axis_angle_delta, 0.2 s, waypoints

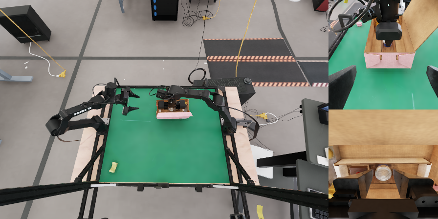R 134 -48 72, 0 1 -100, -3 100 1, 41. L 131 181 185, 3 -92 -38, -100 -3 -1, 79. Camera -302 -5 1027, 41 1 -91, 1 -100 -1

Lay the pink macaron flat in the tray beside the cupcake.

right position: 0.6 -0.7 6.1; rotation: -0.19 0.67 -0.72 0.1; gripper: 4.0
left position: 0.0 0.0 0.0; rotation: 0.90 0.18 -0.39 0.4; gripper: 8.0
